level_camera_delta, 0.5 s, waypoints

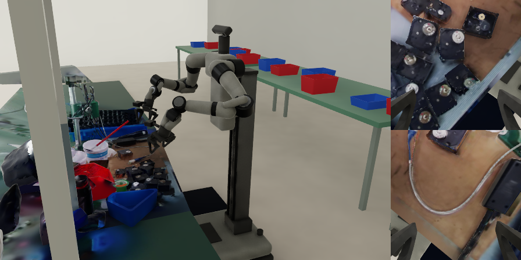R -299 655 1932, -24 91 -35, -82 1 57, 89. L -180 657 1545, -34 91 24, 57 0 82, 89. Base. Camera 814, 0 34 94, 100 0 0

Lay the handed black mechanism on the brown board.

R500500500500500500500 L492507510495521500495 B500500500
